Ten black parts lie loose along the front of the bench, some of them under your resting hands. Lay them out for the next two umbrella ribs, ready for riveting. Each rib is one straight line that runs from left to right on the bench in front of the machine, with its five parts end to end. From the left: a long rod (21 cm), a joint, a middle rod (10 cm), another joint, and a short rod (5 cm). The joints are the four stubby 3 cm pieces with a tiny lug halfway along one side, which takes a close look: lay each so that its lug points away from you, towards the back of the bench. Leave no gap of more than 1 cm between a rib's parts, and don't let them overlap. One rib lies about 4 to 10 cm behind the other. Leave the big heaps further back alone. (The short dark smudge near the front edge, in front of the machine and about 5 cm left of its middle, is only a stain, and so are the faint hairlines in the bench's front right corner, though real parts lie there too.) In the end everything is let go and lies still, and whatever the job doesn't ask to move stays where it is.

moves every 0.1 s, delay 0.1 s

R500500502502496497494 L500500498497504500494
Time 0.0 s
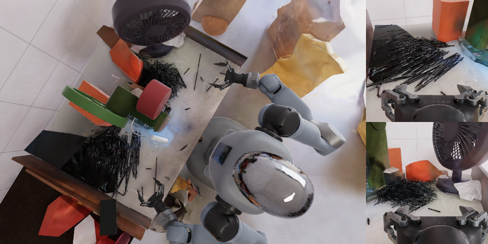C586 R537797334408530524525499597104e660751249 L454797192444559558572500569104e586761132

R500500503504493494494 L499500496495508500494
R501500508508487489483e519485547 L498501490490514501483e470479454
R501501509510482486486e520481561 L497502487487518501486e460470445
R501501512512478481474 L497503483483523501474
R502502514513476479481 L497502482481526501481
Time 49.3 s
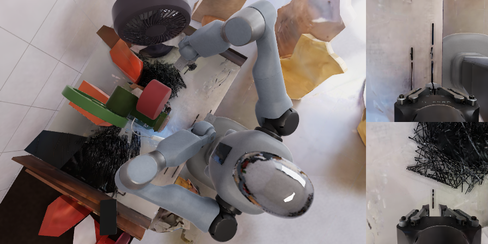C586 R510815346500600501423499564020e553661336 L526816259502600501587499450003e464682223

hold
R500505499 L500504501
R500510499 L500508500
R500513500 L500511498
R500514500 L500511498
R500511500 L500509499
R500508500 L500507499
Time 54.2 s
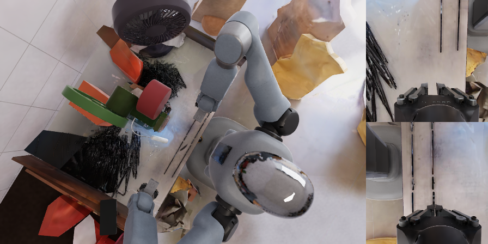C586 R530817290500600500414500550003e541659327 L463806187500600500587500450019e478648152

R501512502
R501510501
R500507501
R499505501
R499504501
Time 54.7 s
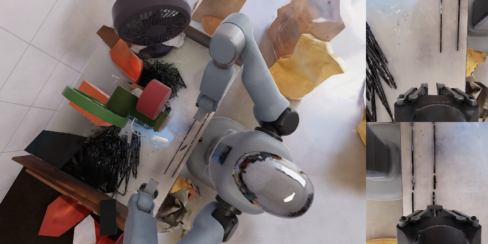C586 R531821290500600500414500550003e539664328 L463806187500600500587499450019e478648152

R499502500500499500518
R499501500500499500518
R499501500500500500514
R499501500500500500505
hold
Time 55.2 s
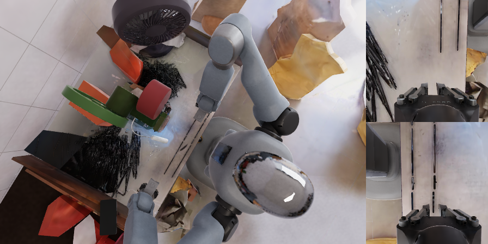C586 R531822290500600500413500550019e538664327 L463806187500600500587499450019e478648152

hold
R499493500
R499485500
R501480510
R505481519
R510483537
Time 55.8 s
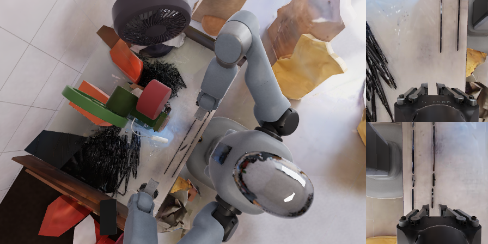C586 R532816293501600500413501549020e544658327 L463806187500600500587499450019e478648152

R514484548
R513484548
R510483543
R506486529e530487501
R503489519e523491501
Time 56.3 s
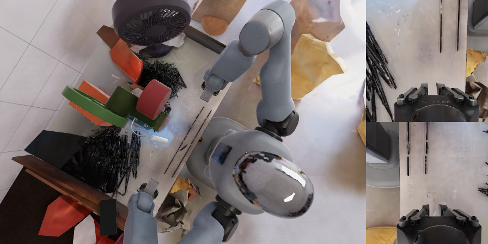C586 R538808313501600500413501549020e560647328 L463806187500600500587499450019e478648152

R500494508
R499497503
R499499500
hold
hold
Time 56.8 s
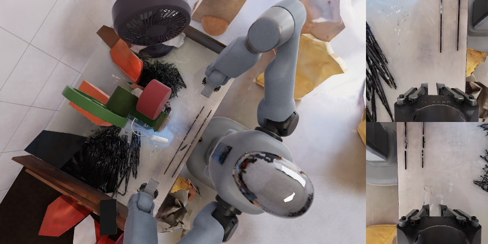C586 R538806316500600500413500550020e565645328 L463806187500600500587499450019e478648152

hold
hold
hold
hold
hold
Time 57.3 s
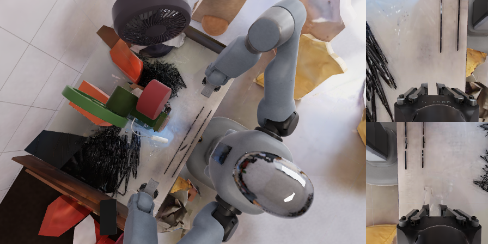C586 R538806316500600500413500550020e565645328 L463806187500600500587499450019e478648152

hold
hold
hold
hold
hold
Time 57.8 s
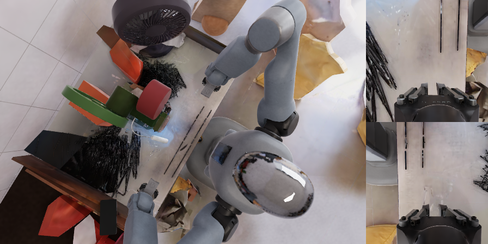C586 R538806316500600500413500550020e565645328 L463806187500600500587499450019e478648152

done
